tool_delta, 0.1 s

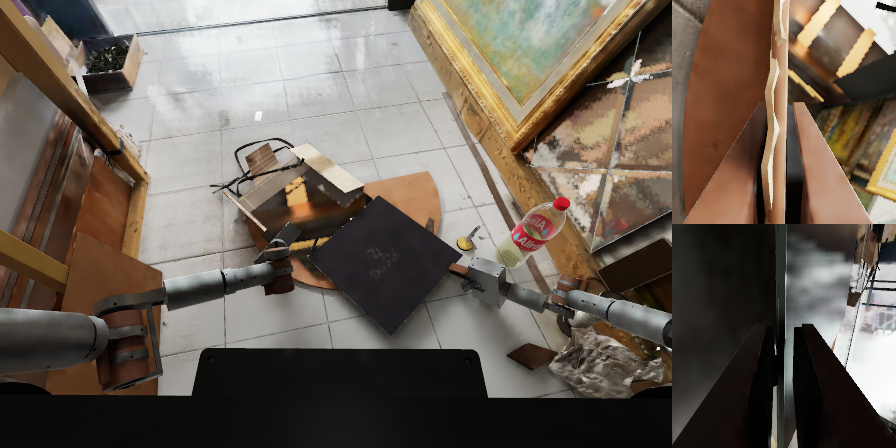R 356 914 400, -66 46 60, -34 -89 31, 7. L -188 878 474, -17 83 53, 66 -31 69, 2. Base. Camera 962, -1 85 53, 100 1 0

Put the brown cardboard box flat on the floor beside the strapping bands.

R499504508500500500493 L520494509501500502498
